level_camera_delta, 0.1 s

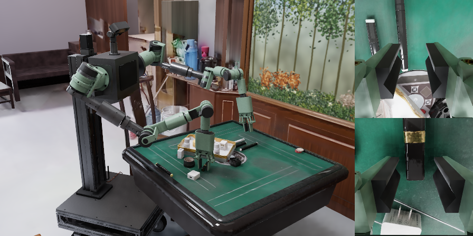R 138 842 1570, 0 100 0, 90 0 -43, 32. L 419 747 1855, 18 96 -23, 57 -29 -77, 24. Camera 866, 0 34 94, 100 0 0

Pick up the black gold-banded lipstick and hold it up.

R500503500500499500480 L499491501500499501501
